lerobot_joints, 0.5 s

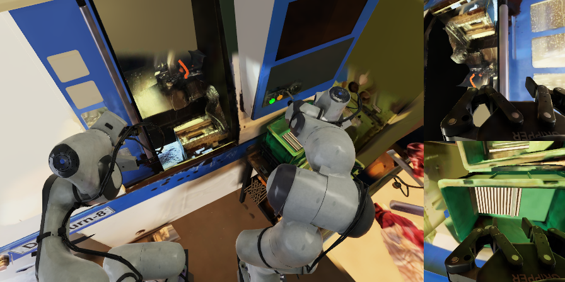R joints -14 -2 -16 -128 5 144 -62, 524 -496 284, 31 -10 -95, -42 88 -23, 49. L joints 0 -62 9 -153 -2 139 5, 401 261 527, 74 -8 -67, 0 99 -11, 62. Camera -101 -21 1164, 55 -1 -83, -7 -100 -3
{"right_j1.pos": -13.8, "right_j2.pos": -2.4, "right_j3.pos": -15.7, "right_j4.pos": -127.9, "right_j5.pos": 5.3, "right_j6.pos": 143.8, "right_j7.pos": -61.9, "right_grip.pos": 56, "left_j1.pos": -0.3, "left_j2.pos": -61.7, "left_j3.pos": 9.2, "left_j4.pos": -152.8, "left_j5.pos": -2.4, "left_j6.pos": 138.8, "left_j7.pos": 4.7, "left_grip.pos": 71}

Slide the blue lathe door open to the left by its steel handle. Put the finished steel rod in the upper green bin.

{"right_j1.pos": -13.8, "right_j2.pos": -3.0, "right_j3.pos": -16.0, "right_j4.pos": -126.9, "right_j5.pos": 8.2, "right_j6.pos": 141.5, "right_j7.pos": -64.1, "right_grip.pos": 56, "left_j1.pos": -0.1, "left_j2.pos": -62.4, "left_j3.pos": 9.2, "left_j4.pos": -153.0, "left_j5.pos": -2.4, "left_j6.pos": 138.7, "left_j7.pos": 4.5, "left_grip.pos": 71}
